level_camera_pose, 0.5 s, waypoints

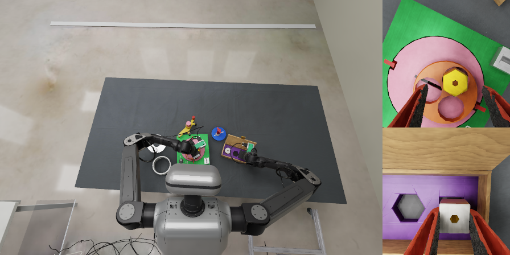R 359 1177 256, 15 93 33, 95 -4 -32, 29. L 26 1113 277, 30 94 17, 47 1 -88, 60. Camera 1225, 0 93 37, 100 0 0
R590794314515593533595496468029 L506778319530594517547501412060

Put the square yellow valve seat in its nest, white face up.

R589795314515593535595497468022
